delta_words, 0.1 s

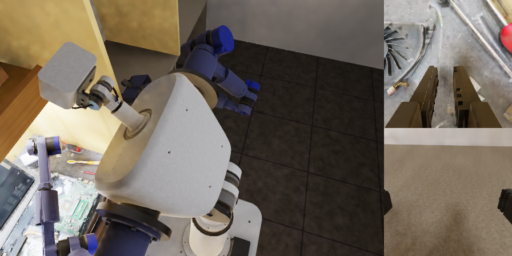R -355 993 884, -88 37 30, 31 -2 95, 82. L -617 1027 544, -29 88 38, 80 1 60, 12. Camera 1058, 0 83 55, 100 0 0

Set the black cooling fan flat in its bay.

R right 0 tipaway 0 L left 27 up 5 away 15 cw 2 close 1
